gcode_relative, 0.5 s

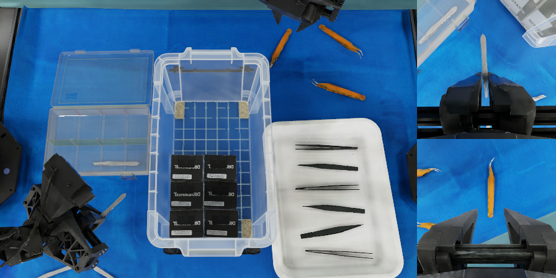R 290 -144 84, -17 9 -98, 46 89 0, 36. L -86 195 69, 27 -44 -85, -69 -71 15, 6. Camera -163 -2 766, 30 2 -95, 2 -100 -1

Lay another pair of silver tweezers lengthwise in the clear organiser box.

T1 G91 G1 X0.0 Y0.0 Z0.0 A0.0 B0.0 C0.0 S34.8
T2 G91 G1 X40.3 Y25.0 Z19.5 A-1.6 B1.8 C-18.8 S0.0
